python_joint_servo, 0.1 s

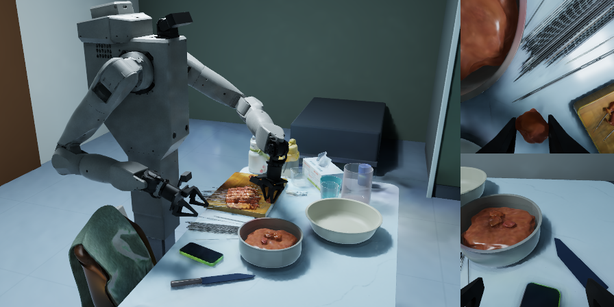R joints 41 -5 -18 129 -10 -20 11, 381 -349 189, 94 -1 -34, -1 -100 2, 89. L joints 56 17 -77 -78 -20 25 81, 562 -88 137, -9 -12 -99, -86 52 1, 29. Camera 976 -1648 915, -33 88 -34, 94 35 0
right.servo_j([0.709, -0.082, -0.317, 2.250, -0.181, -0.347, 0.186])
right.gripper.move(0.089)
left.servo_j([0.985, 0.300, -1.345, -1.353, -0.356, 0.444, 1.413])
left.gripper.move(0.029)

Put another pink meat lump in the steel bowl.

right.servo_j([0.710, -0.081, -0.314, 2.245, -0.180, -0.341, 0.188])
left.servo_j([1.024, -0.004, -1.357, -0.919, -0.340, 0.261, 1.344])
left.gripper.move(0.024)
